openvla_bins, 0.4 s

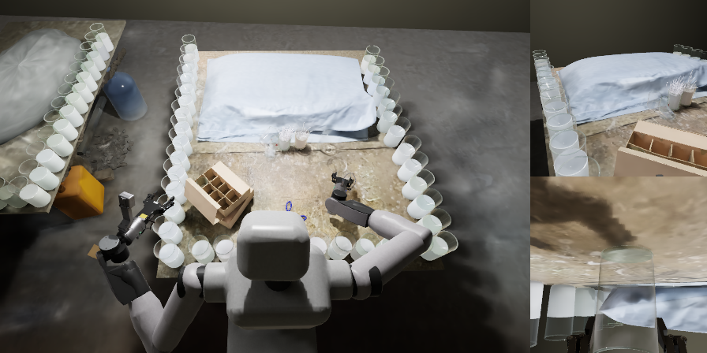R 382 1 1372, 33 -40 85, -92 -34 20, 64. L -398 79 1095, 36 -60 71, 93 29 -23, 70. Camera 1265, 0 -51 -86

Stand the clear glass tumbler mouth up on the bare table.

128 128 126 127 128 128 255 128 128 128 128 128 128 255
